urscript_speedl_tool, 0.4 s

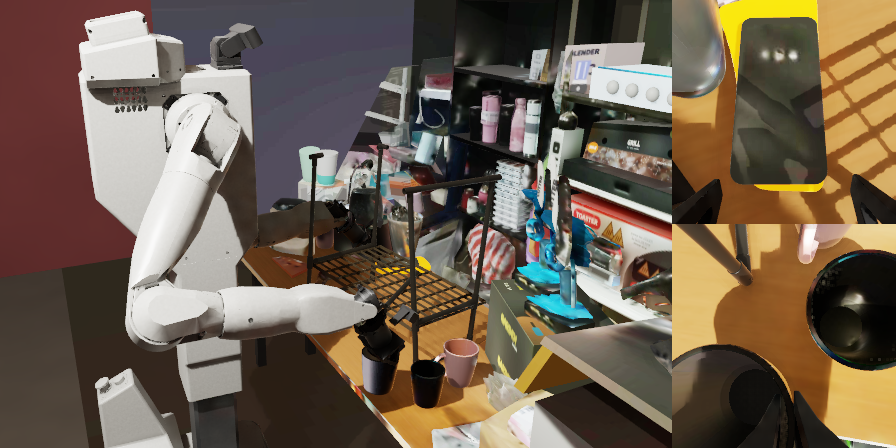R 135 835 1343, 38 86 35, 55 10 -83, 8. L 137 882 2098, 66 75 4, 6 0 -100, 79. Camera 946, 0 34 94, 100 0 0

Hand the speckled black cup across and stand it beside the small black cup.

speedl(in_tool([-0.012, 0.002, 0.021, 0.00, 0.00, 0.00]), a=5) # right
rq_move(255) # right
speedl(in_tool([0.003, -0.001, 0.071, 0.01, -0.01, -0.01]), a=5) # left
rq_move(12) # left
